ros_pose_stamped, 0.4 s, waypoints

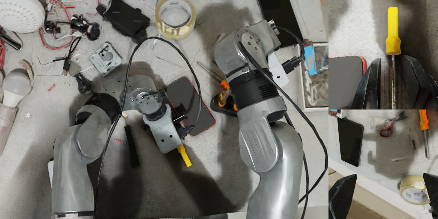R 400 -161 172, 30 -17 -94, -48 82 -30, 74. L 229 -23 17, -48 -43 -76, -45 87 -21, 21. Camera 153 5 832, 18 0 -98, 1 -100 0
right_pose: {position: {x: 0.4004, y: -0.1613, z: 0.1725}, orientation: {x: -0.268, y: 0.947, z: -0.126, w: 0.124}}
right_gripper: {position: 0.0736}
left_pose: {position: {x: 0.2285, y: -0.0234, z: 0.0166}, orientation: {x: 0.188, y: -0.920, z: 0.174, w: 0.296}}
left_gripper: {position: 0.0210}

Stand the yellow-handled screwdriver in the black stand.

right_pose: {position: {x: 0.4004, y: -0.1614, z: 0.1726}, orientation: {x: -0.267, y: 0.947, z: -0.126, w: 0.124}}
right_gripper: {position: 0.0739}
left_pose: {position: {x: 0.2274, y: -0.0222, z: 0.0147}, orientation: {x: 0.187, y: -0.921, z: 0.172, w: 0.297}}
left_gripper: {position: 0.0209}
